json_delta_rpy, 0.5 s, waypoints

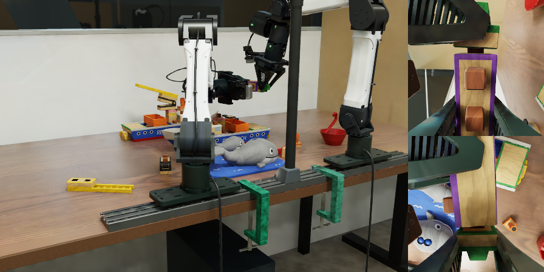R 304 -151 208, 26 9 -96, 30 -95 -1, 31. L 369 -122 203, 10 -100 0, -1 0 -100, 31. Camera -784 651 379, 86 -46 -24, -47 -88 0

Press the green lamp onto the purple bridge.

{"right": {"position": {"x": 14.2, "y": 3.8, "z": 11.9}, "rotation": {"roll": 0.5, "pitch": -3.2, "yaw": -0.8}, "grip": 0.20}, "left": {"position": {"x": -26.8, "y": -12.4, "z": -0.1}, "rotation": {"roll": 0.0, "pitch": -0.1, "yaw": -6.5}, "grip": 0.20}}
